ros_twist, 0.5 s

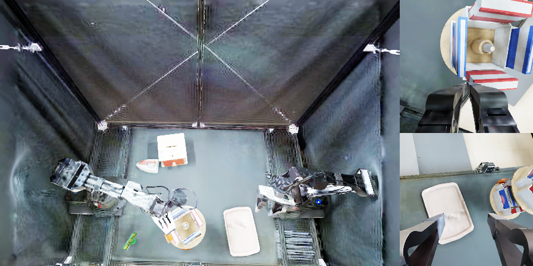R -103 -261 318, -48 38 -79, 23 93 30, 51. L -141 125 274, -15 -17 -97, -79 -58 22, 0. Camera -224 9 1256, 44 -1 -90, 1 -100 2

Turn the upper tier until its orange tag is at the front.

right_twist: {linear: {x: 0.000, y: 0.000, z: 0.000}, angular: {x: 0.00, y: 0.00, z: 0.00}}
right_gripper: {position: 0.052}
left_twist: {linear: {x: -0.052, y: -0.002, z: 0.000}, angular: {x: 0.11, y: 0.12, z: 0.67}}
left_gripper: {position: 0.000}
